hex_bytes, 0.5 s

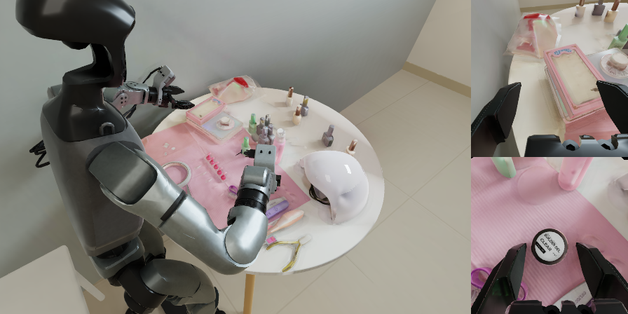R 76 599 454, 11 78 62, 98 0 -18, 53. L -157 543 745, 80 42 43, 48 -1 -88, 81. Camera 626, 0 74 67, 100 0 0

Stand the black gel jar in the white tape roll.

7FB7FE8058008008005D1800800800800800800001
